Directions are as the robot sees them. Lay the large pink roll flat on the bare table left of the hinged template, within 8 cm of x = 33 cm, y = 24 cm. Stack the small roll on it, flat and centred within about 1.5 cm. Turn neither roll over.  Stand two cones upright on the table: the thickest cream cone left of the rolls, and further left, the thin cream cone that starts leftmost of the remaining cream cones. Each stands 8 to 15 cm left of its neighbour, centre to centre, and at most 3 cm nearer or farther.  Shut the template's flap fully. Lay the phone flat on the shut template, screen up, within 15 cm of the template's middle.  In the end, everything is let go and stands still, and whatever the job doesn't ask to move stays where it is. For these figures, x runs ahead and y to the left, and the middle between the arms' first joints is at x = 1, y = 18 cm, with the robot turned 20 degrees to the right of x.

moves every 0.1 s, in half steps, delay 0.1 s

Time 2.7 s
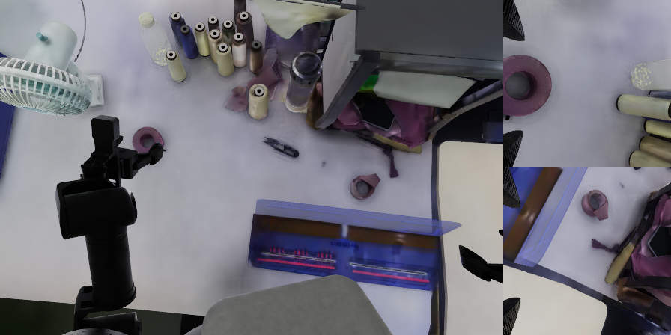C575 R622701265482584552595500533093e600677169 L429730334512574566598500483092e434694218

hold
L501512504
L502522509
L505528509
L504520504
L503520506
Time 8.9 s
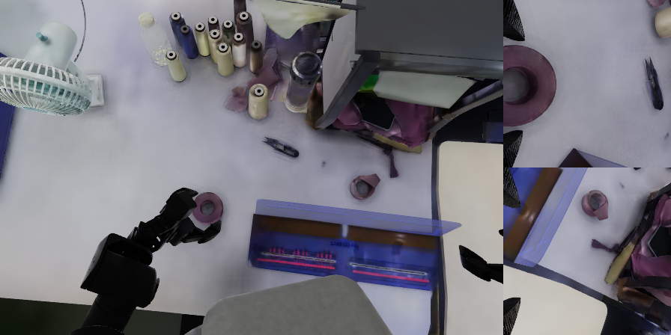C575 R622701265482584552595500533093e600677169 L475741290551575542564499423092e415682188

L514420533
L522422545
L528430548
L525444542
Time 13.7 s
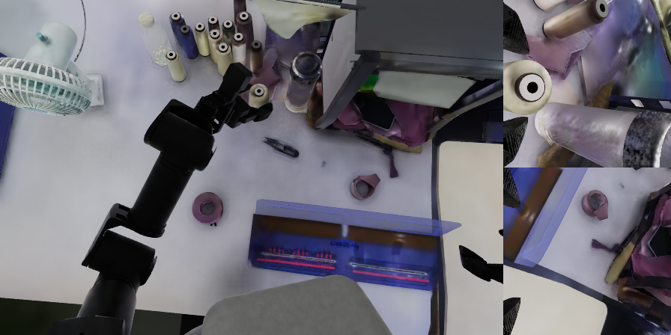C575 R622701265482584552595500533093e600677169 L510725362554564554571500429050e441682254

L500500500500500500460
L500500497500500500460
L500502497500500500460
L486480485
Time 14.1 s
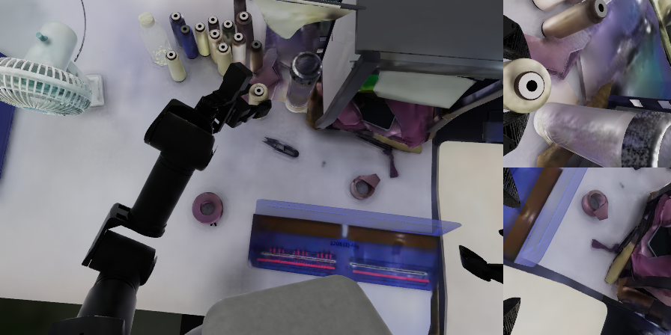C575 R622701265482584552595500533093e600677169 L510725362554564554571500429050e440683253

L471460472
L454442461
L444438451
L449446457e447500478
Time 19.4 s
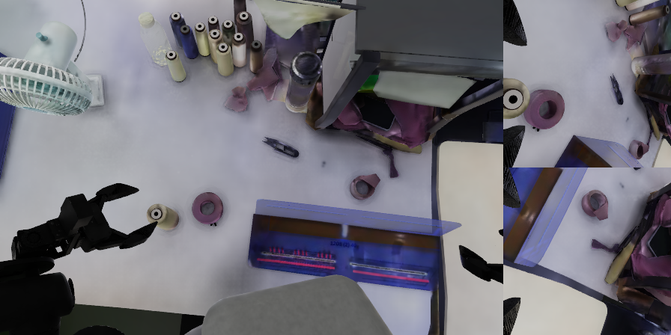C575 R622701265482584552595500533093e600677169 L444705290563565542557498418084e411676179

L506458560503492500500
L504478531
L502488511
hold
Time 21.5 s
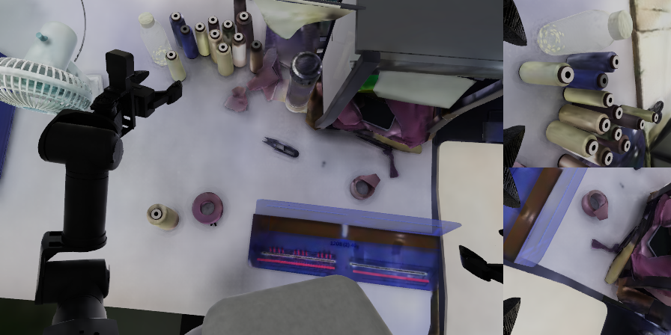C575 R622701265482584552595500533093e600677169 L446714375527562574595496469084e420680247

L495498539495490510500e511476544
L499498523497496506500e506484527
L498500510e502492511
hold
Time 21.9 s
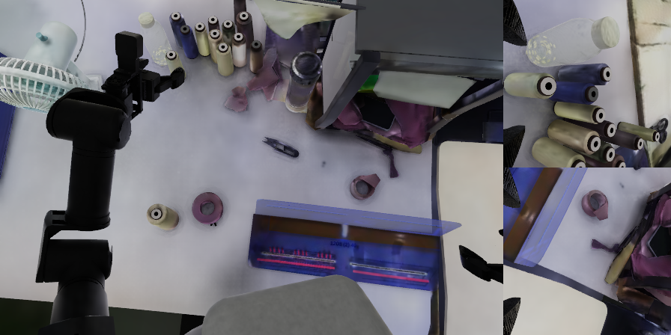C575 R622701265482584552595500533093e600677169 L446714380520564574596500473084e422676254

hold
hold
hold
L502508509500498500484
L506516516500498500484
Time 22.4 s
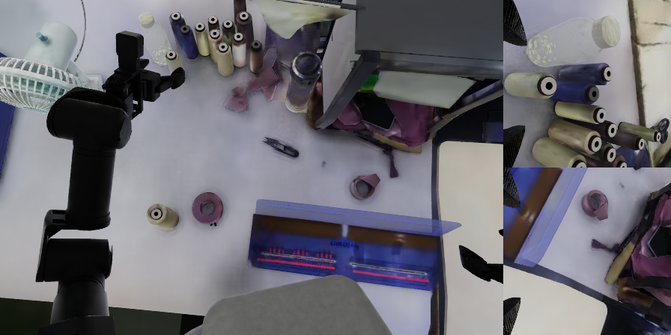C575 R622701265482584552595500533093e600677169 L446715381520564574597500474082e422676255

L509522519500500500477
L509524519500502500484
L506522519500500500491
L505514512
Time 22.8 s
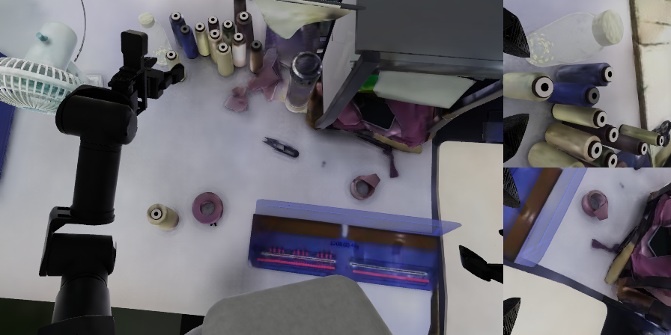C575 R622701265482584552595500533093e600677169 L447719385520564574597500474059e424675257

L507514513
L506518519
L509522519
L511522517
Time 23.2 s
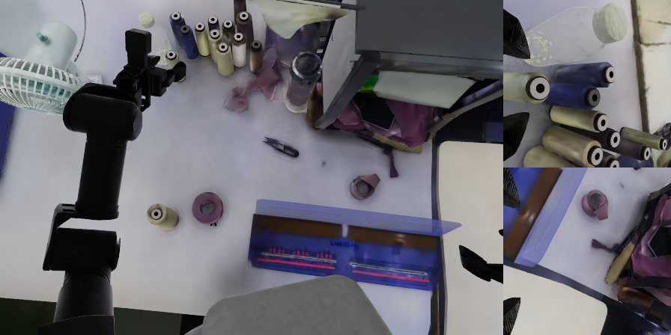C575 R622701265482584552595500533093e600677169 L448723388519564574597500474059e426674259

L507516513
L507518513
L505520517
L508518514
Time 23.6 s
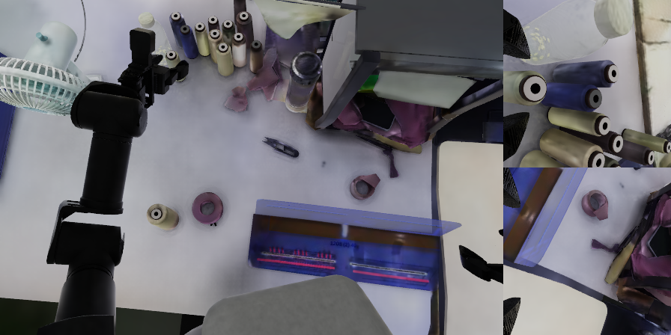C575 R622701265482584552595500533093e600677169 L448726391519564574597500474059e428673261

L507510507499502499460
L504502502500502500460
L501498501500500500460
L500498500500500500465
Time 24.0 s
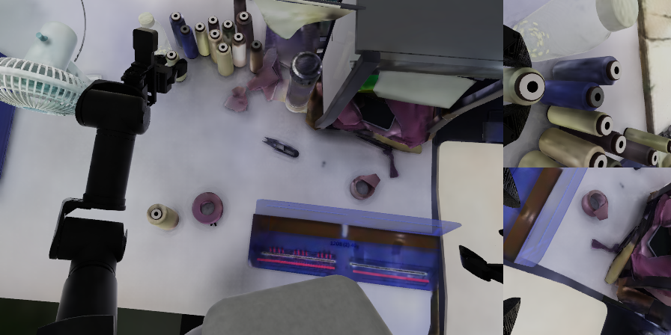C575 R622701265482584552595500533093e600677169 L449728392520564574596500474036e429672263

L500500500500500500465
L499500501500500500465
L495478483
L490458463
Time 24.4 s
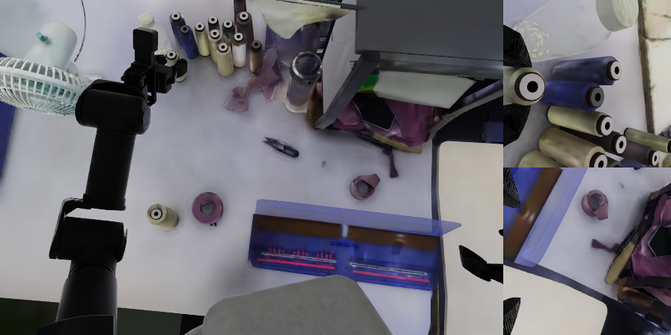C575 R622701265482584552595500533093e600677169 L449727390520565573596500473036e428673261

L481442444
L475438431
L477448440
L482458454
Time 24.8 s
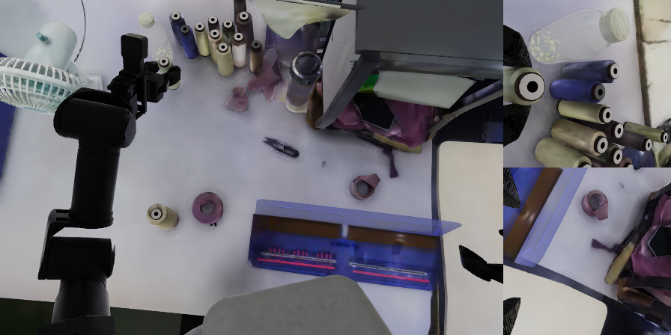C575 R622701265482584552595500533093e600677169 L446716378520565573596500473036e422677254

L491478476
L495492494
hold
hold
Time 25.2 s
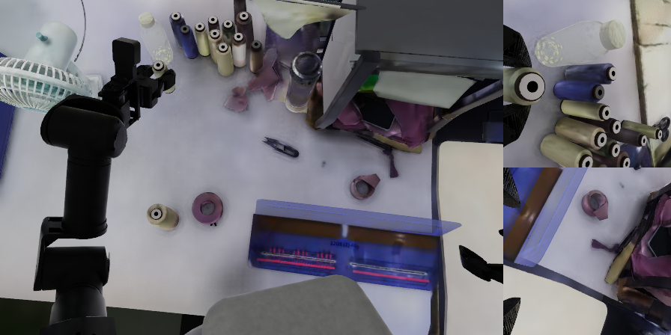C575 R622701265482584552595500533093e600677169 L445713375520565574596500473036e420678250

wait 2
L497500497e500504494
L499506490503502494490e498510483
L502514482505504487490e496518466
L497522470505506485490e494524452
L490522460508508482490e491528437
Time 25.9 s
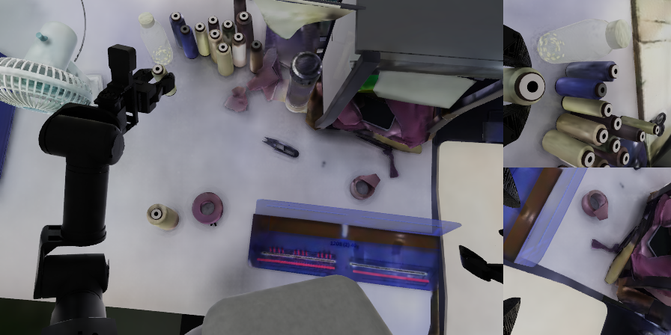C575 R622701265482584552595500533093e600677169 L445714373526561575596495471036e419680245

L481522447511510482490e489530420
L470524429512510484490e488528407
L461518413512512486490e488524395
L452516397510516491490e485516389
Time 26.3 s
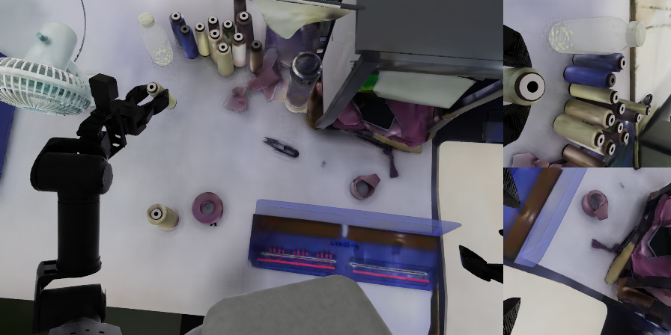C575 R622701265482584552595500533093e600677169 L441718359541550576591485461036e417686227

L447510383513520496490e484506382
L446508367511522503490e484494376
L447510353507524507490e484484376
L451504344505528512490e485472380
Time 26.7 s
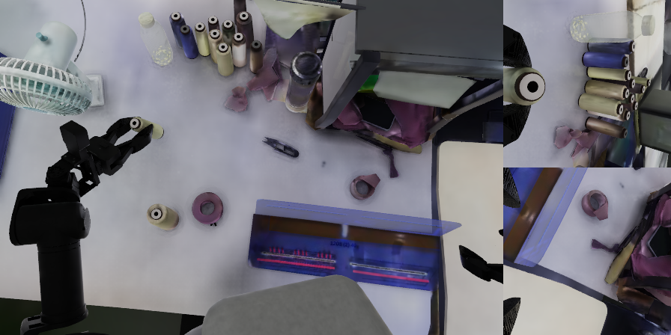C575 R622701265482584552595500533093e600677169 L433718337553543573583488446036e414686206

L455506338501530518490e485462386
L460504336498534521490e488454395
L467502340493534522490e487450406
L470504351491530522490e491450419
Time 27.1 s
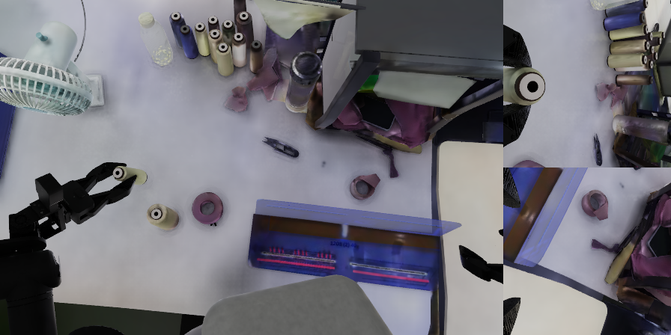C575 R622701265482584552595500533093e600677169 L425719300564552556566499425036e411677183

L476502367489530521490e492452432
L479502389488526516490e494458449
L484500417490518512490e496468463
L489500450494510508490e498478477
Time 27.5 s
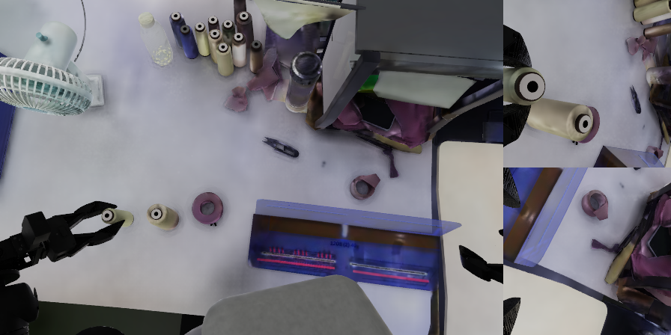C575 R622701265482584552595500533093e600677169 L422719278567563540551500414036e409670172

L495500480e500490489
L500500494
hold
hold
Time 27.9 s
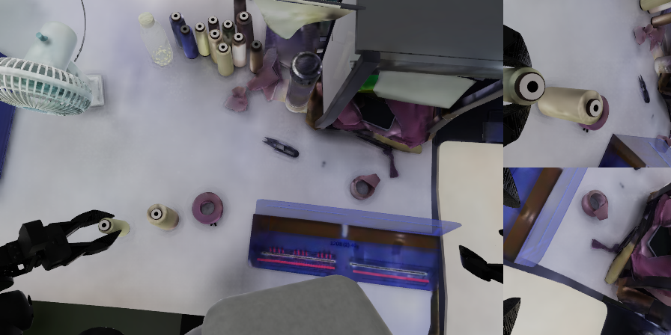C575 R622701265482584552595500533093e600677169 L421719275566564538550500413036e409668170

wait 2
L499512499
L499524499
L501532499
L503522500
L501522501
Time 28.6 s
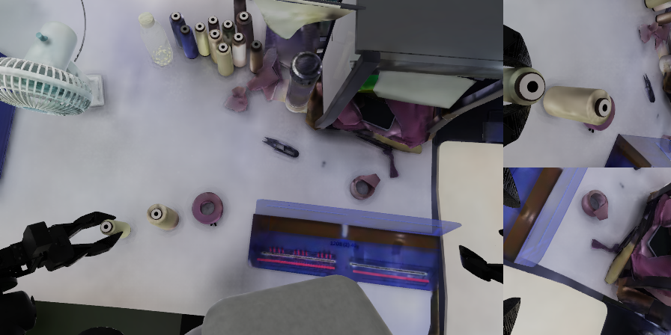C575 R622701265482584552595500533093e600677169 L421723275566565538550500413036e410669170

L500526503
L501526501
L503514500500500500535
L503504503500500500535
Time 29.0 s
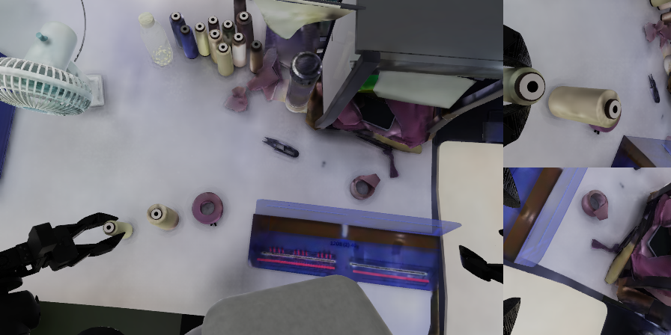C575 R622701265482584552595500533093e600677169 L421727275566565538550500413037e410669171

L503500503500500500532
L501502501500500500515
hold
hold
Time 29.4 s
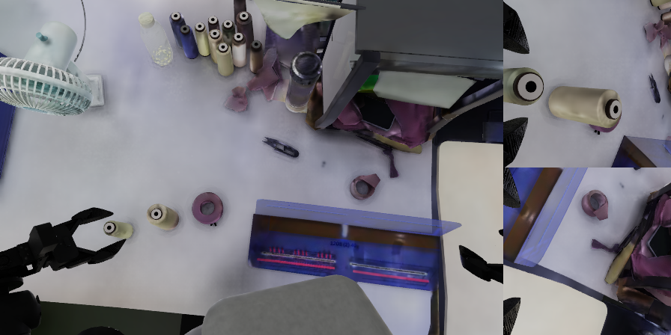C575 R622701265482584552595500533093e600677169 L421727275566565538550500413069e410669171

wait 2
L493476495
L488450492
L472424487
L464410481
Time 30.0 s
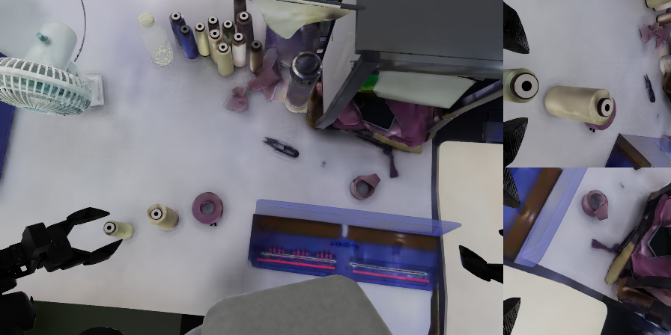C575 R622701265482584552595500533093e600677169 L419719273567564538550499413069e409667170

L447418472
L436432466
L443452471
L453462478e477458486
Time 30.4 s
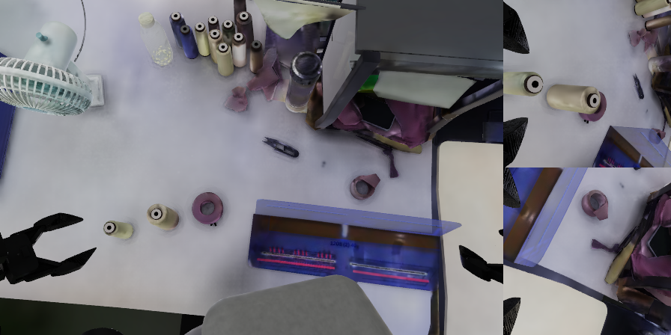C575 R622701265482584552595500533093e600677169 L409705268566564538550500413069e407662167

L475480488e481464488
L488496492
hold
hold
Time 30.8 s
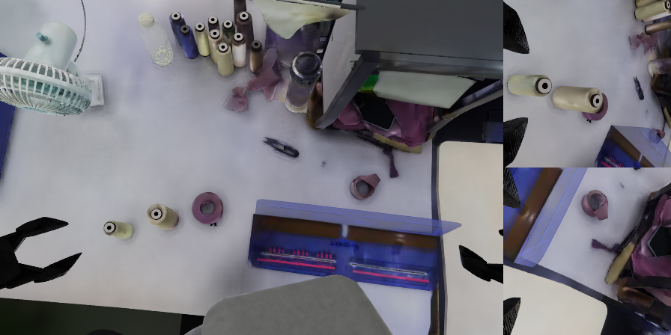C575 R622701265482584552595500533093e601677170 L406702266566565538550500413069e404658166

hold
R493502507500494500500e506498503
R473508524497474497500e522492512
R449516545495452494500e543486526
R427522556495436494500e556478538
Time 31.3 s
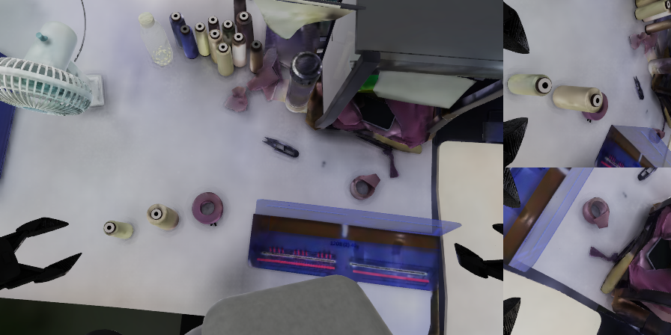C575 R617702270475585547587499549093e605675172 L406702266566565538550500413069e404658165

R411526554495424494500e563470542
R408528539496422496500e563464545
R413528523496428498500e558460542
R426526508497440500500e552460539
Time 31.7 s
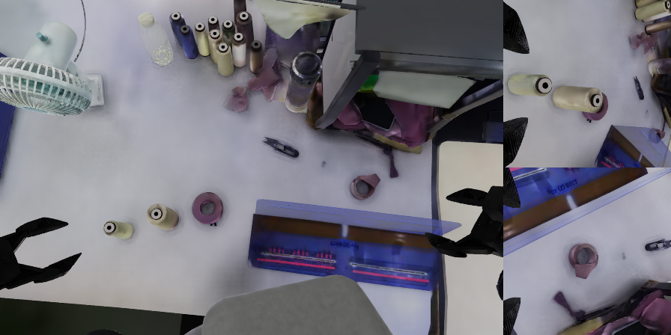C575 R598707278457587525548499588093e616669180 L406702266566565538550500413069e404658165

R446518501497454500500e538466530
R469512496496472501500e525478521
R489506500499490501500e509492510
hold
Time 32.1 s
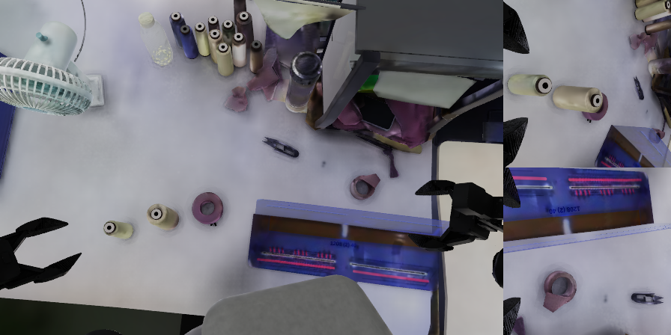C575 R591710278452587514528500596093e622664185 L406702266566565538550500413069e404658165

hold
hold
hold
R501510499500500500480
R501518499500500500480
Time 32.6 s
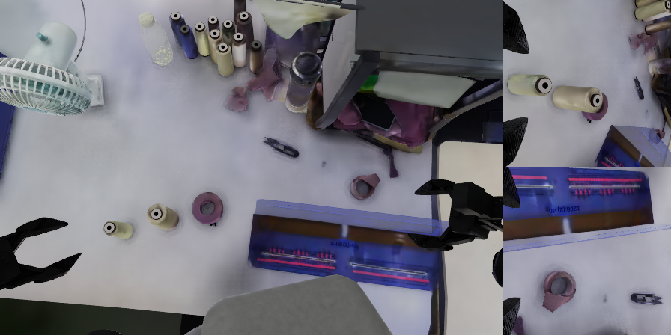C575 R591710278452587514528500596092e623663185 L406702266566565538550500413069e404658165

R503524497500500500463e512482495
R503526497500500500472e514478495
R506526492499500499463
R503526492497500500474
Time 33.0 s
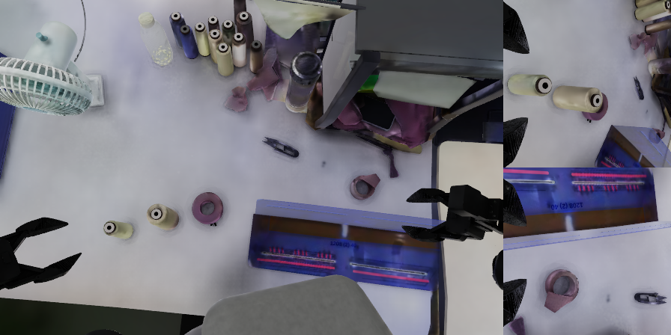C575 R591715278452586515528499596050e623662183 L406702266566565538550500413069e404658165

R501516483501500499479
R498508474504500499489
R497502467506500500495
R500502476e492490464
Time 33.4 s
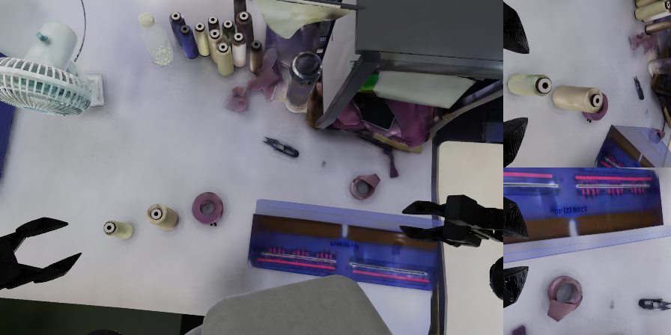C575 R591717275452586516527497596030e621662179 L406702266566565538550500413069e404658165

R500502476514500498500e478494447
R500502473523500495500
R499506469520502498500
R498506472519502497500
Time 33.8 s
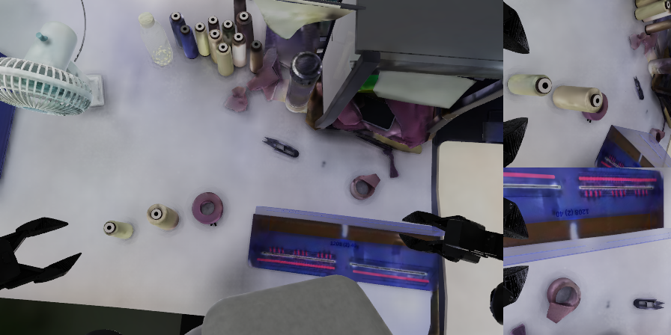C575 R590717270453584526527485595029e615662167 L406702266566565538550500413069e404658165

R500508470519502497500
R499508469520500498500
R501508472516500499500
R501512472514502498500
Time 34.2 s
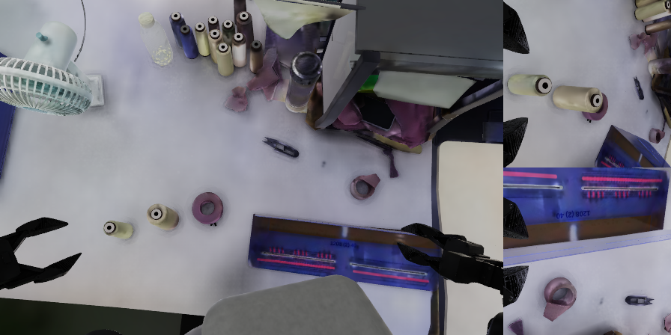C575 R589718265454580540526470592029e604661154 L406702266566565538550500413069e404658165

R501514472517502498500
R501516469517502498500
R504516469516502496500
R500518470517502498500
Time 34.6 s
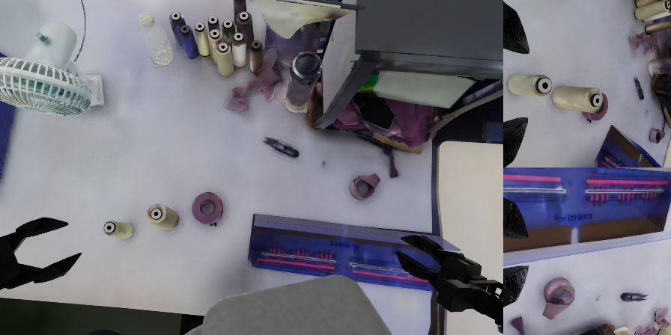C575 R589720261456575549526458587029e596660147 L406702266566565538550500413069e404658165

R501520472517502498500
R501522472517502498500
R500520473517502498500
R501522475516502499500e488482484
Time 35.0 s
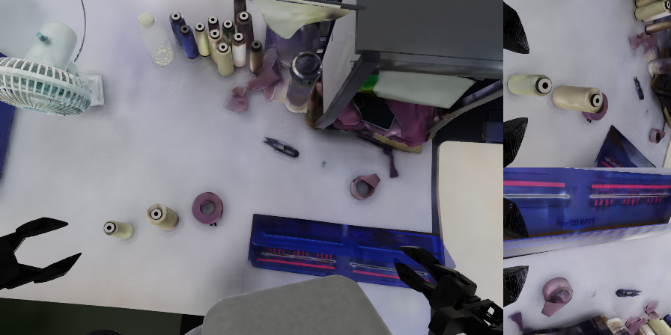C575 R588723255457567561525444579029e589658142 L406702266566565538550500413069e404658165

R501524477517502498500e496482487
R500528473516500496500
R498528474516500499500
R501526480516500499500
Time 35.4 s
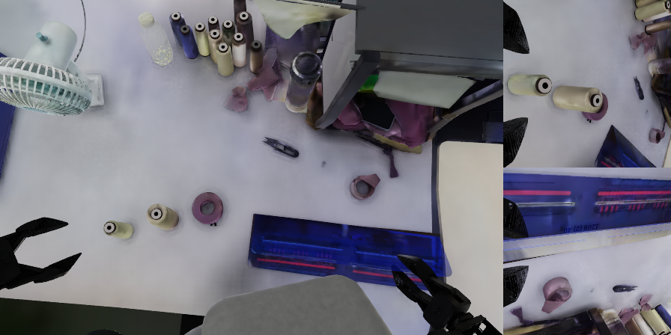C575 R588728251458558570524433571029e586656140 L406702266566565538550500413069e404658165

R501526486517502498500e500504503
R501526486520502498500e503504503
R497528481517498498500
R499526479510500499500
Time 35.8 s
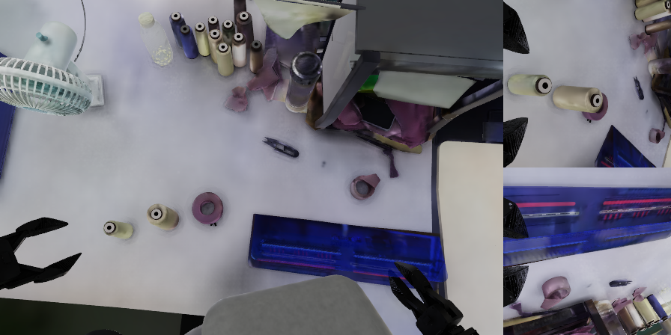C575 R588733247459549577523424561029e584658140 L406702266566565538550500413069e404658165

R499516479
R501512475504502499500e510484493
R501512475e516480491
R496518469501498499500
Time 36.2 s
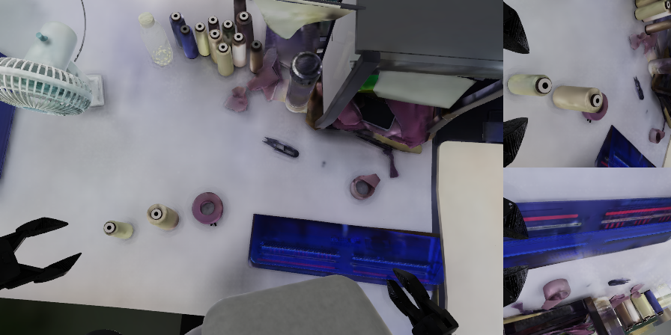C575 R588735243460546580523421557029e584657140 L406702266566565538550500413069e404658165

R497512479
R499478484489500502510
R500446489477500502510e527420467
R497448494474498502528e538414473
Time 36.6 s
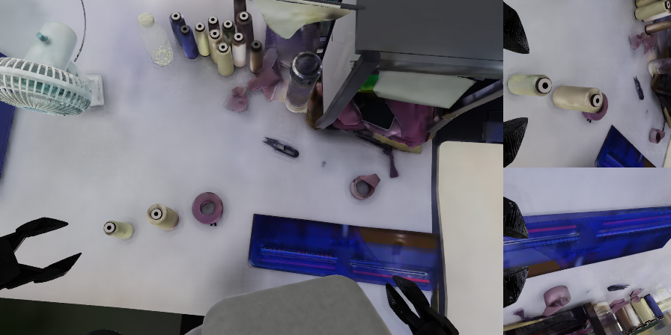C575 R588733241460549578525424560033e585653138 L406702266566565538550500413069e404658165

R492466497473496503523
R494472505474498502540
R497470508474498502540
R497472508479498503530
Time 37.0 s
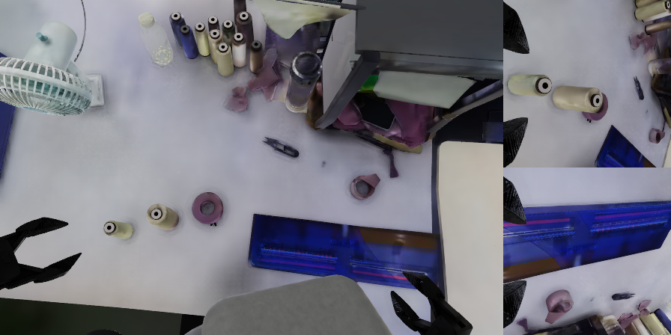C575 R588725241459564565526440575077e592640135 L406702266566565538550500413069e404658165

R498476507483496502516
R497488503490498501505
R499496501
hold
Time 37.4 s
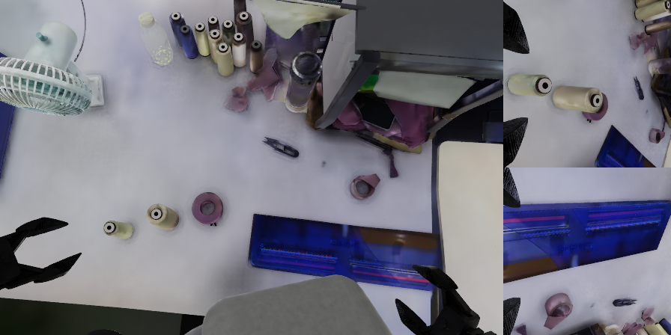C575 R587722242457568560526446580093e596636136 L406702266566565538550500413069e404658165

hold
R500502497e503498500
R502506496496496501500e514496506
R505510493493494504500e529494514
R510514491490492504500e544490522
R513520488487490507500e558486531
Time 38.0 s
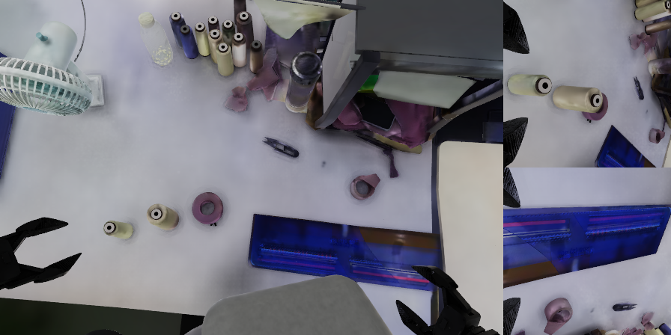C575 R588724241454569555525450583093e601635139 L406702266566565538550500413069e404658165

R517522489484488506500e569486543
R523524490481486506500e576484553
R526524493480484508500e579484566
R531524501477484508500e583484579
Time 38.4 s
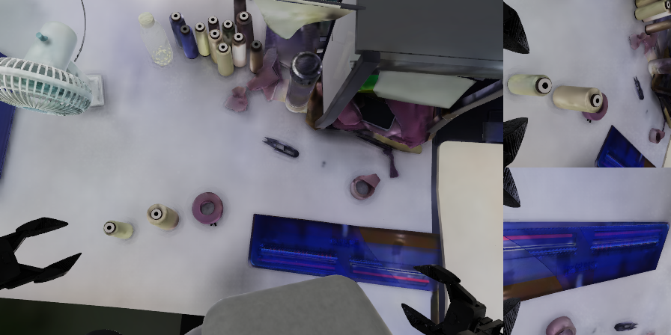C575 R592728240445572542519462591093e615632149 L406702266566565538550500413069e404658165

R534522510476484506500e581482591
R535520520477482505500e576482604
R536518530479482503500e569484613
R532514541477482502500e560486624
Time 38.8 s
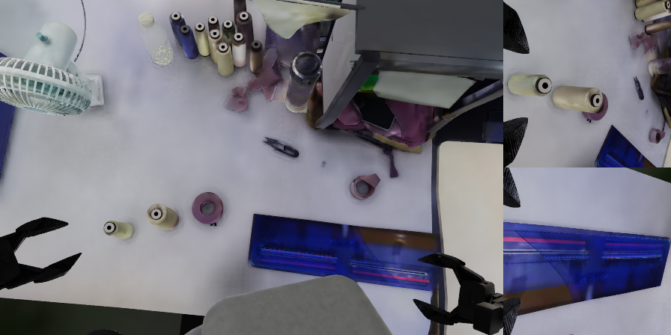C575 R599731244438575523510478597093e630629169 L406702266566565538550500413069e404658165

R525512553479482501500e547488631
R518508567483482499500e535490636
R509506578485482498500e522494640
R498504586486484499500e508498639
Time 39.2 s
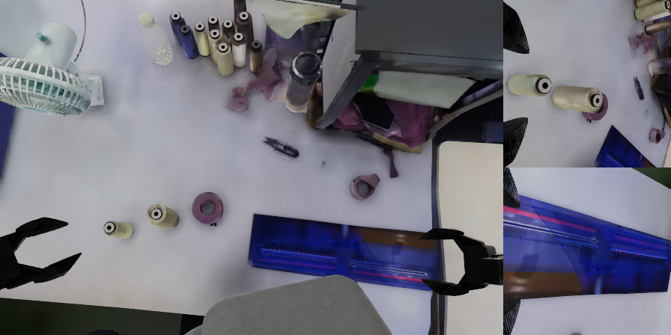C575 R603733257436576505498492600093e638627196 L406702266566565538550500413069e404658165

R483502591489484500500e496502637
R475502594492484500500e483504632
R465496598493484498500e472504626
R454496594494484500500e464508615
